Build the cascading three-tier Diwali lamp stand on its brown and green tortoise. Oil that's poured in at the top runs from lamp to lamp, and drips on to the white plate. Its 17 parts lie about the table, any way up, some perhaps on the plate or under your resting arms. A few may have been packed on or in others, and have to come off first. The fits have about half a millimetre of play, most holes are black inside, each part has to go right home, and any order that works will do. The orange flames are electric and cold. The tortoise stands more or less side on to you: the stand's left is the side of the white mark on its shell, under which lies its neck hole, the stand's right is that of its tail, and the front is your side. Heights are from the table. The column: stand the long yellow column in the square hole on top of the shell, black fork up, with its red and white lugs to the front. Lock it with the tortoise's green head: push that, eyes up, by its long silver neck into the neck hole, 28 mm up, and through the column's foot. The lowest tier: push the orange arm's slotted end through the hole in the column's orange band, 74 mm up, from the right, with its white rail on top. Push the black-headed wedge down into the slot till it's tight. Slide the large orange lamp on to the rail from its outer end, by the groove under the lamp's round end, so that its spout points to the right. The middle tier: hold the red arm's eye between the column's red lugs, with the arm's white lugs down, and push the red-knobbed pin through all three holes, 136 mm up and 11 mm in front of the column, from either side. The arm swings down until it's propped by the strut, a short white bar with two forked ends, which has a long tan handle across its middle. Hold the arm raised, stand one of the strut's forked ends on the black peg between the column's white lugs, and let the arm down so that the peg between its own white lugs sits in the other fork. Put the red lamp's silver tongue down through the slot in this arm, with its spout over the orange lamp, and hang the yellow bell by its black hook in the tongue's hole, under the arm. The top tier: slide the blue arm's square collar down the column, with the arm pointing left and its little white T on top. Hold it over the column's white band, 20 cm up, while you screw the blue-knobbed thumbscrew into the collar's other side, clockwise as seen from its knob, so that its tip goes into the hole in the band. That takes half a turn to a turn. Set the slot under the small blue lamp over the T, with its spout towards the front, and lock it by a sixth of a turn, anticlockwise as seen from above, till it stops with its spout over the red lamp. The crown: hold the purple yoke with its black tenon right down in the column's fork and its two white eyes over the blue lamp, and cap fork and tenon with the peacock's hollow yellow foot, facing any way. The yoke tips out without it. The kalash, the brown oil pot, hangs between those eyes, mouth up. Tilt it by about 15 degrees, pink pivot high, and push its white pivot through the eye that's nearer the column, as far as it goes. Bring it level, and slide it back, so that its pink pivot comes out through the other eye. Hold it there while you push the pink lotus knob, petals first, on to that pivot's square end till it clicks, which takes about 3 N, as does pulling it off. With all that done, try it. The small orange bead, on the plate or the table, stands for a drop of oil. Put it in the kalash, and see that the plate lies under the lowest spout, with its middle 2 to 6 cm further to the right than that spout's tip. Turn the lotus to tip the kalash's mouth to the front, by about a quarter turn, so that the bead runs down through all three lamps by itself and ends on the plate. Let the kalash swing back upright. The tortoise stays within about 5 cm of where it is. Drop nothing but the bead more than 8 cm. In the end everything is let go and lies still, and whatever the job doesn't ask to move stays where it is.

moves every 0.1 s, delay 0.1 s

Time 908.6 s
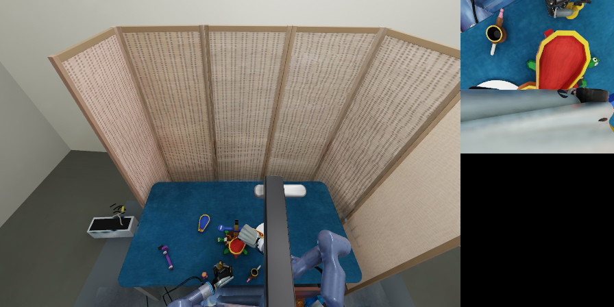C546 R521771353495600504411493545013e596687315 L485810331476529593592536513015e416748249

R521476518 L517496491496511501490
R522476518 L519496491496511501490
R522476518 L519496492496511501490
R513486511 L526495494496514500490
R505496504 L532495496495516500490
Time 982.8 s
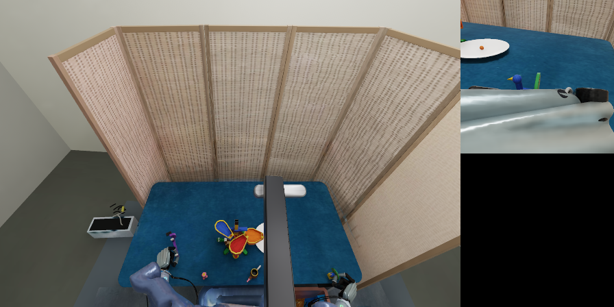C546 R642809319465526590593497537003e630741247 L423808345568565534462492592004e415731302

L533464540509519503500e492473507
L537459539511521505500e492471507
L539455537512523507500e493470506
L541451533514525510500e494468505
L541448529516525514500e495467504
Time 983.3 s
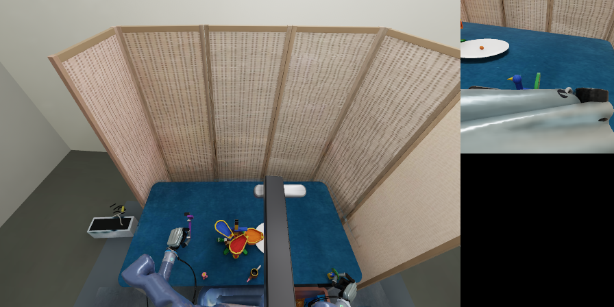C546 R642808319465526590593497537003e630741247 L441789364571567519499474596004e411717305

L541448523517526516500e496466502
L540449518518526518500e497466501
L537451514520525521500e498466499
L534453510522524523500e500466498
L529456507523523525500e501466497
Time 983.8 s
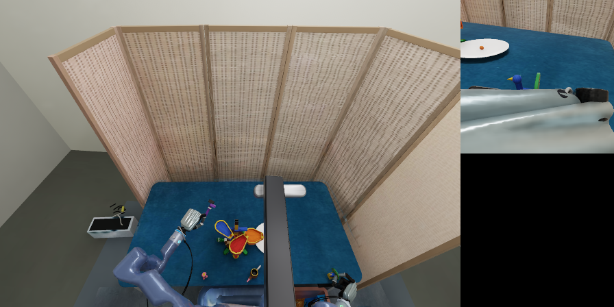C546 R642808319465526590593497537003e630741247 L460764374553583515551455573004e409700306

L525460505523521526500e502467495
L521464504523519527500e502469494
L517467503523518526500e503471493
L514470503523516525500e504474493
L510473505523514524500e504477493
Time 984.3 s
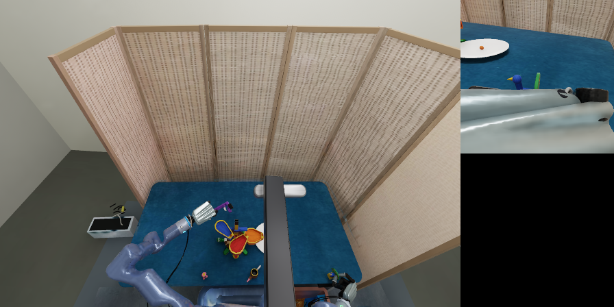C546 R642808319465526590593497537003e630741247 L471746376520590538589467531004e410685303

L507475505521512522500e504479492
L505478506519510520500e504482493
L503481506516508517500e503485493
L502484505513506513500e503488495
L501487504510504509500e502491496
